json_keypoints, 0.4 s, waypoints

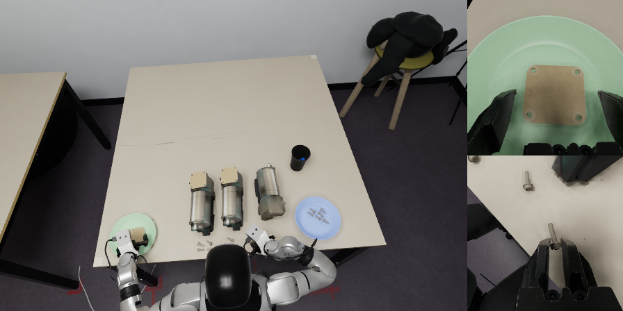R 192 -83 57, 40 41 -82, 73 -69 1, 10. L 254 386 37, 77 13 -63, 17 -98 1, 81. Camera -86 -8 1174, 52 -2 -85, -7 -100 -2
{"right": {"points": [144.3, -132.3, 155.4, 181.2, -73.2, 56.6, 203.1, -93.8, 56.9]}, "left": {"points": [162.2, 371.1, 112.9, 262.9, 336.6, 37.9, 245.5, 435.9, 36.7]}}

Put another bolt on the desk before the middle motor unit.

{"right": {"points": [141.3, -85.6, 138.9, 178.1, -29.7, 38.8, 192.9, -43.2, 38.6]}, "left": {"points": [162.6, 371.2, 113.1, 263.6, 336.1, 38.5, 246.0, 436.4, 37.1]}}
